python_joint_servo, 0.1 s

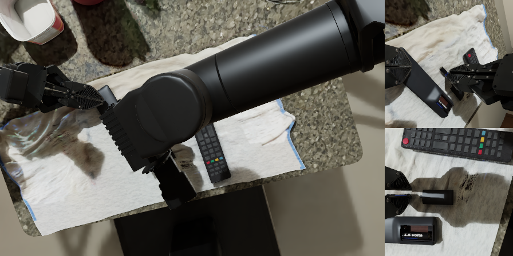R joints -79 -28 113 -118 32 -8 70, 247 -8 27, 2 0 -100, -29 96 0, 9. L joints -59 49 -94 -82 26 -18 -59, 328 88 29, -34 -69 -63, -89 46 -2, 2. Camera 254 -94 717, -4 1 -100, -23 -97 0
right.servo_j([-1.385, -0.493, 1.974, -2.054, 0.554, -0.140, 1.222])
right.gripper.move(0.009)
left.servo_j([-1.035, 0.856, -1.641, -1.434, 0.450, -0.316, -1.021])
left.gripper.move(0.002)

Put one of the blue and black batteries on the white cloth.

right.servo_j([-1.379, -0.487, 1.977, -2.049, 0.567, -0.131, 1.221])
right.gripper.move(0.024)
left.servo_j([-1.033, 0.859, -1.652, -1.434, 0.438, -0.300, -1.022])
